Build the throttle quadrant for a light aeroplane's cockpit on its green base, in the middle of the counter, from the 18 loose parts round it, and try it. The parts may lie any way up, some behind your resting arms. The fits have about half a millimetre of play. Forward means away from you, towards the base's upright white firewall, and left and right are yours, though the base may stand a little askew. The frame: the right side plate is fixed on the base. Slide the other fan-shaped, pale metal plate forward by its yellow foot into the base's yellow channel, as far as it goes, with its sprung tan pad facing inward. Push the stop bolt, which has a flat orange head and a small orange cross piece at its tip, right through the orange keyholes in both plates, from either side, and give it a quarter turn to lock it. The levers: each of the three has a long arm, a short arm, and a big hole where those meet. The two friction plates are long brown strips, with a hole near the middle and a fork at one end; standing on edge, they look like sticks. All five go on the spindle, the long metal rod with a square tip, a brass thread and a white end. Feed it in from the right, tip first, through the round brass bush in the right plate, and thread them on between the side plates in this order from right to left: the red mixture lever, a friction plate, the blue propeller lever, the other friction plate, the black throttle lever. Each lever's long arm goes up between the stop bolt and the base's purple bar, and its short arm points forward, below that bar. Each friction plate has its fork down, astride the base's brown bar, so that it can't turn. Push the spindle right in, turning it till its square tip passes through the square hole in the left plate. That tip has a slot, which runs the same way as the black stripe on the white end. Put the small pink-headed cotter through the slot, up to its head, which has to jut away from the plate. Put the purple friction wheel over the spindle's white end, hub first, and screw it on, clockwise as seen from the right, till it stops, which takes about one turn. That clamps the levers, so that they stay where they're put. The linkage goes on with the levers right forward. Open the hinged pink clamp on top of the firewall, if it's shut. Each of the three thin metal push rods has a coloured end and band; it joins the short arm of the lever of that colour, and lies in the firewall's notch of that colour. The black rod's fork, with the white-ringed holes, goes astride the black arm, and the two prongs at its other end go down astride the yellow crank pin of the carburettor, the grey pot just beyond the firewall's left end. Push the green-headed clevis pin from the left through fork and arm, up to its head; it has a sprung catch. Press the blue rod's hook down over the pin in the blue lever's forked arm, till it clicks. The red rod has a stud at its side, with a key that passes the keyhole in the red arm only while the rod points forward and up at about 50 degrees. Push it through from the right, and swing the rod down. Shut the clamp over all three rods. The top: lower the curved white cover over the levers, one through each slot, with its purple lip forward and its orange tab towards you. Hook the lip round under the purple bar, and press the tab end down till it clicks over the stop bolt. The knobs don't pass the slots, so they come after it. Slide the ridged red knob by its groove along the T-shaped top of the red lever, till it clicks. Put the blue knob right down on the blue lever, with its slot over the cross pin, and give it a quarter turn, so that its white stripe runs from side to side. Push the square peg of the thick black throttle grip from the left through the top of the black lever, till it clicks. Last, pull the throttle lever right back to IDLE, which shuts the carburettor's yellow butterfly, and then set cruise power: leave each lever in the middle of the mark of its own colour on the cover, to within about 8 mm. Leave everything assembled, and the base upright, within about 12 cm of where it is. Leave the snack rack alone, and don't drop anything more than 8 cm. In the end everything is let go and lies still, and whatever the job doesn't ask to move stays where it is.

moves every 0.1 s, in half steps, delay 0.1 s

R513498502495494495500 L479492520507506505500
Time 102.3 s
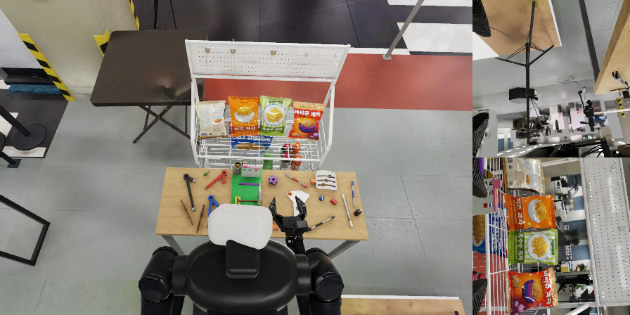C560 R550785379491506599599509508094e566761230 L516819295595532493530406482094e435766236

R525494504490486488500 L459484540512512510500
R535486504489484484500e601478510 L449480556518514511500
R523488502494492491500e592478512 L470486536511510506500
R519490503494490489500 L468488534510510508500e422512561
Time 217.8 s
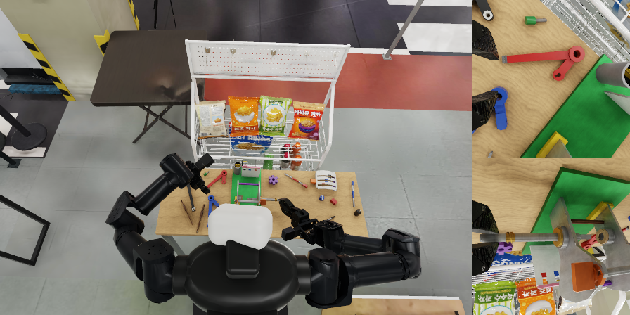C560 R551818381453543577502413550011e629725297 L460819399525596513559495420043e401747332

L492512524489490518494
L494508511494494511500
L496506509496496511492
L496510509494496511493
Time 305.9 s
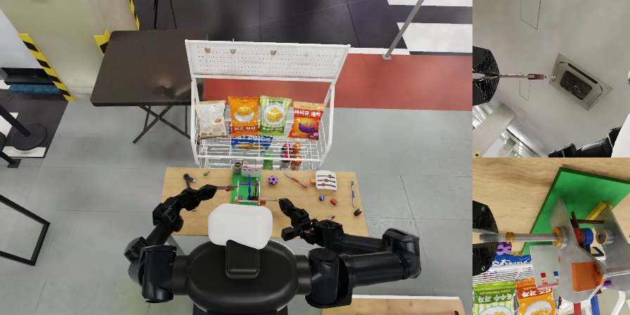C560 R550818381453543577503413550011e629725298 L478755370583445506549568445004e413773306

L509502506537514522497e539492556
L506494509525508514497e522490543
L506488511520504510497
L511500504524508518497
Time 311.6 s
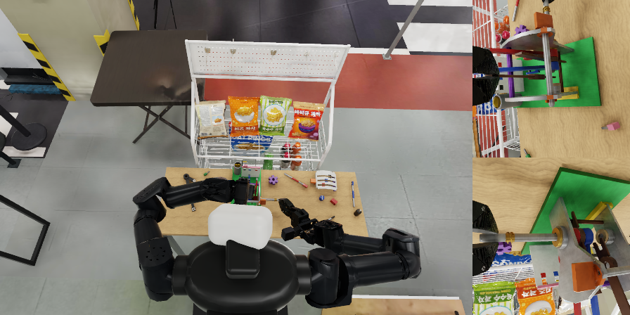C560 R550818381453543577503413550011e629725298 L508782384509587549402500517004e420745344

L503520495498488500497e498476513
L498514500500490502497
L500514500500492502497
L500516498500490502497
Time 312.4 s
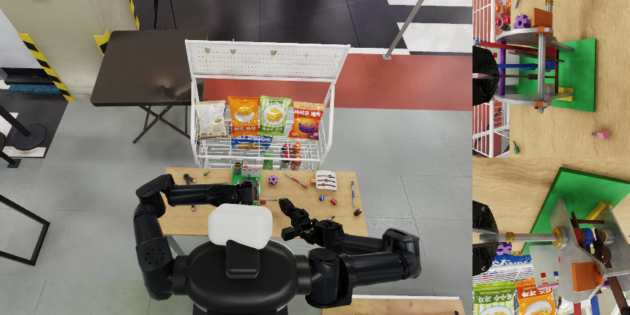C560 R550818381453543577503413550011e629725298 L509787384502587550400500504004e421740347

hold
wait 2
R498500500 L500512500
R494500501 L500522500
R494500501 L498528500
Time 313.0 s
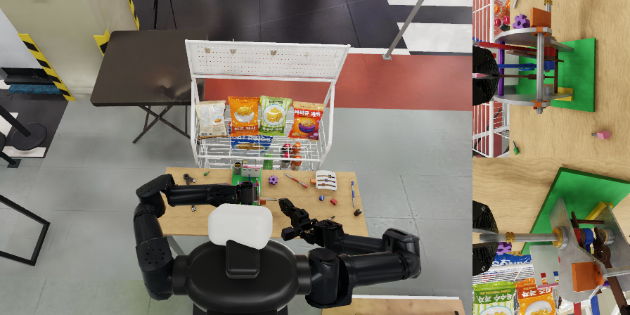C560 R550818382453543577502413550011e629725298 L509788384502587550400500505004e421740347

L498524500502500500497e493482507
L498520500e494474511
L496508501
L498510500
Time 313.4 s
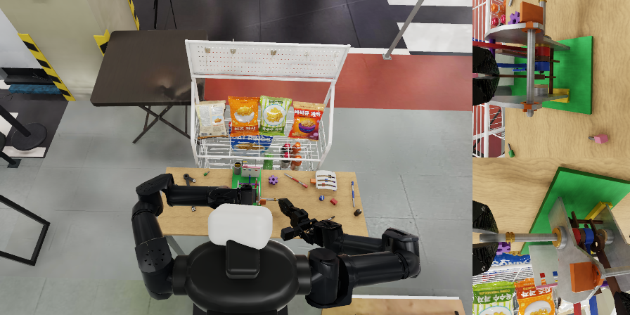C560 R550818382453543577502413550011e629726298 L509792384502586551400500505004e420738348

L500512500
L498516502500500502497e501482508
L498516500e502478510
L498508500
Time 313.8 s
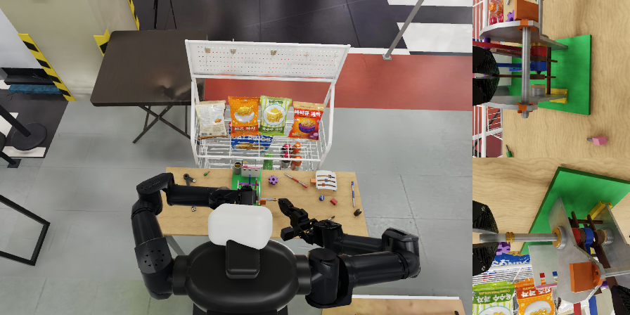C560 R550818382453543577502413550011e629726298 L509794384502586551400499505004e420737348

hold
hold
hold
L506500501
L512500500
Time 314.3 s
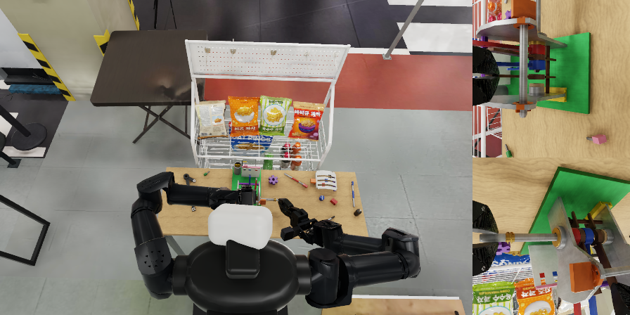C560 R549818382453543577502413550011e629726298 L509795384502586551400499505004e421735349

L510500500
L508502501e510480510
L513502502e513476514
L510500500
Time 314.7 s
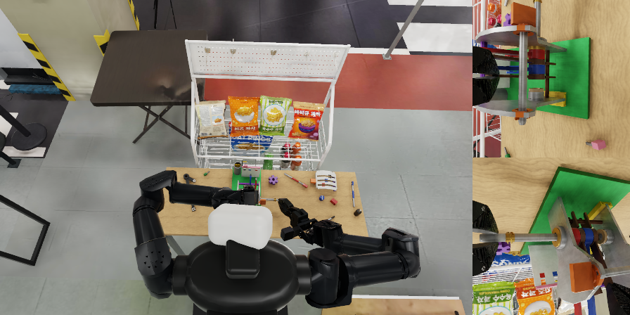C560 R550818382453543577502413550011e629726298 L511795384502586551400499505004e423734350

L504500501
hold
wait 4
L502498500500502500514
L502498500500502500510
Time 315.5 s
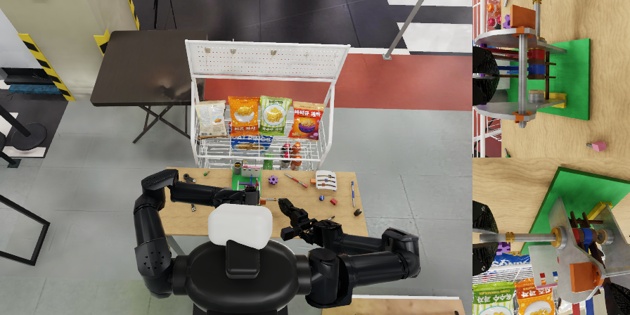C560 R550818382453543577502413550011e629726298 L512796384502586551400499505005e424733351

L500500500500500500507
hold
hold
hold
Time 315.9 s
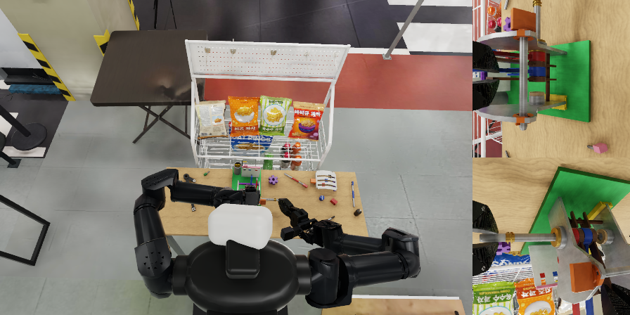C560 R550818382453543577502413550011e629726298 L512795384502586551400499506012e424732351

hold
L496474503
L496448503
L483442507500498498500
L467454506496496499500e468450504
L444474506492494499500e451450497
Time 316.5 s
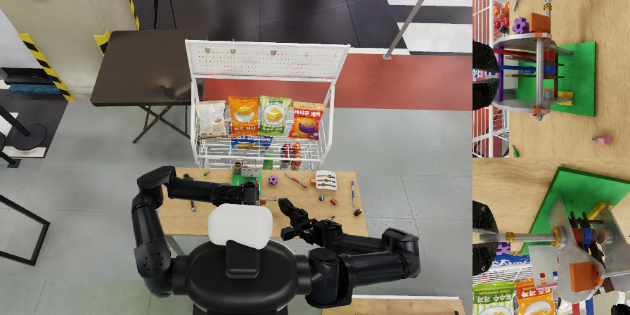C560 R550818382453543577502413550011e629726298 L510787384502587549400500505012e421728352

L432486506490494500500
L431496503490492500500
L437494501489492498500
L433498500486492499500e442472474
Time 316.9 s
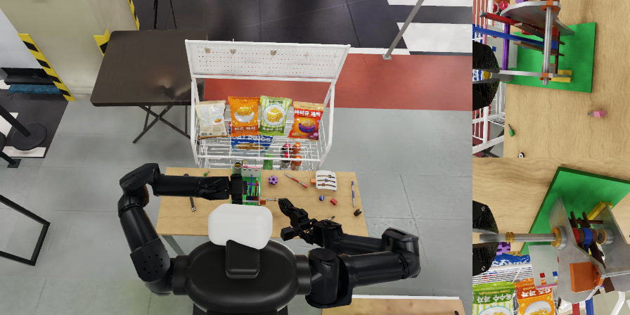C560 R550818382453543577502413550011e629726298 L497785385500591542400500499012e410721349

L427498503486490499500e442468472
L456496504494494499500
L455500500489494498511
L440502497483490497511
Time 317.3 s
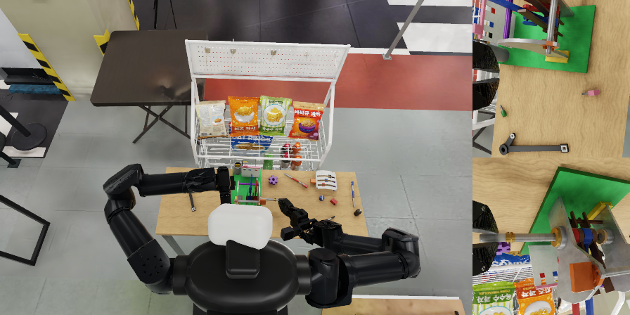C560 R550818382453543577502413550011e629726298 L485785385499594534400502494013e401717344

L424496508483486497508
L458496504491492498500
L456500506492492499508
L443508500484492499508
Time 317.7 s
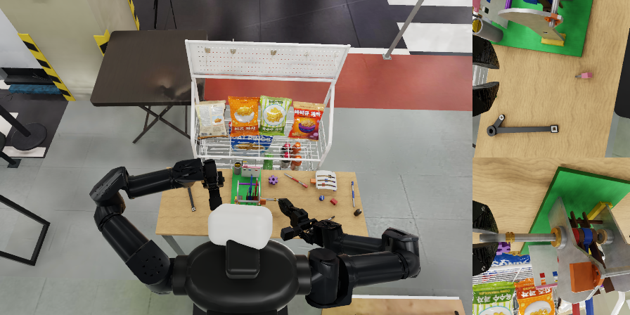C560 R550818382453543577502413550011e629726298 L474785385499597525401502487022e393716338

L432506506483488497506
L446526504489490498500
L454546502492492499500
L458556495490496500500
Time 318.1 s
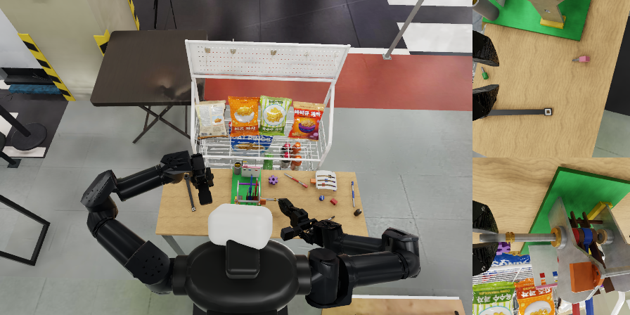C560 R550818382453543577502413550011e629726298 L462789386499599515402502480029e388716334

L461558499492496499500
L463564499494494499500
L463568497494496501500
L475542496
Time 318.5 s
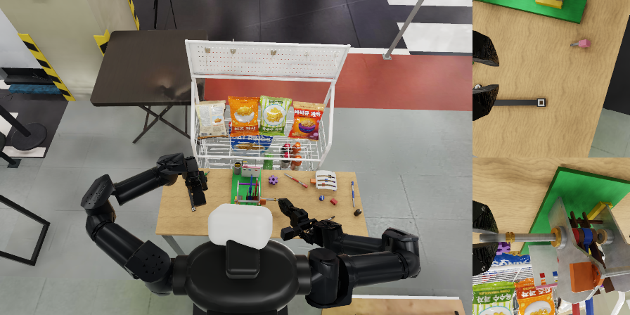C560 R550818382453543577502413550011e629726298 L455801386500599510403502477029e387719331

L477540496494496501500
L471554499494496499500
L465564496494496499500
L477542496
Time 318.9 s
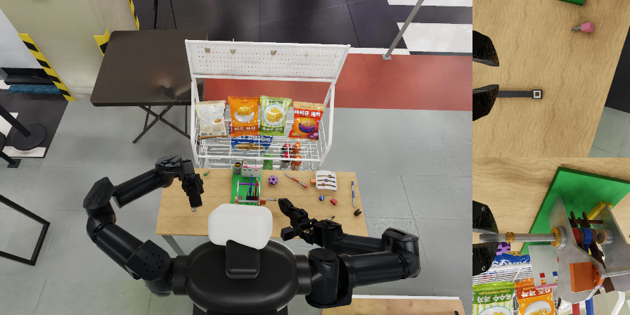C560 R550818382453543577502413550011e629726298 L450811387500600507403502475029e387721331

L481532497496498501500
L484532499
L481532497496498501500
L485526495
